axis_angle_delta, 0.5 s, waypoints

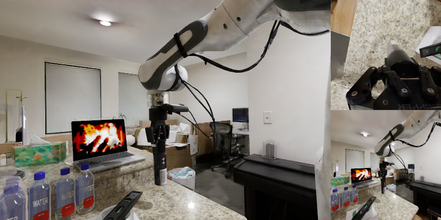R 512 -31 232, -2 0 -100, -24 97 0, 51. Camera 39 399 377, 71 -70 2, -70 -71 -2

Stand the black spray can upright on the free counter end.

position: 1.3 -1.4 -6.6; rotation: 0.00 -1.00 0.04 1.3; gripper: 1.1
